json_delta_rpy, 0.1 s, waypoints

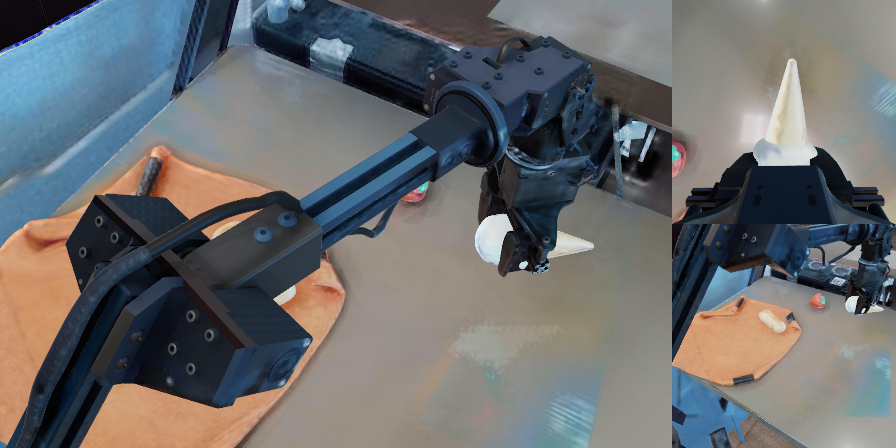R 432 -127 80, -2 1 -100, -72 -69 0, 35. Camera 39 -219 578, 54 32 -78, 52 -86 0

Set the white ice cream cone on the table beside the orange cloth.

{"arm": {"position": {"x": -0.9, "y": 11.1, "z": 4.5}, "rotation": {"roll": -0.1, "pitch": -0.3, "yaw": 3.0}, "grip": 0.00}}
